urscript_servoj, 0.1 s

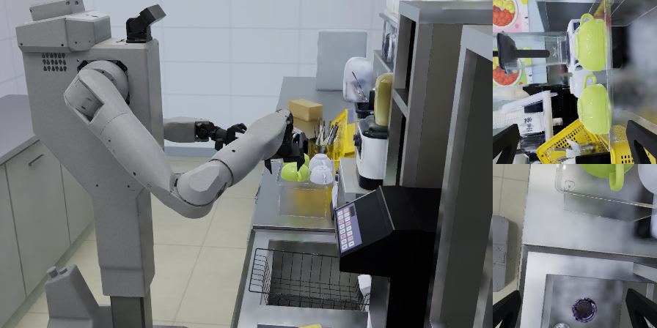R joints -51 -29 57 99 13 -51 78, 559 49 254, 4 42 -91, 100 6 7, 88. L joints -42 32 25 -122 -51 -26 6, 418 374 235, 89 -42 -14, -13 6 -99, 89. Torso joints -221. Base. Head 0 55. Camera 543 -1714 915, -6 94 -34, 100 6 0
servoj([-0.8868, -0.4980, 0.9996, 1.7238, 0.2189, -0.8985, 1.3661]) # right
rq_move(6) # right
servoj([-0.7256, 0.5609, 0.4290, -2.1355, -0.8906, -0.4494, 0.1033]) # left
rq_move(2) # left
set_torso([-0.221])
set_base([0.000, 0.000, 0.0000])
set_head([0.0000, 0.9572])

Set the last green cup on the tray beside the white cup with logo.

servoj([-0.8832, -0.4980, 0.9954, 1.7284, 0.2159, -0.8970, 1.3653]) # right
rq_move(3) # right
rq_move(1) # left
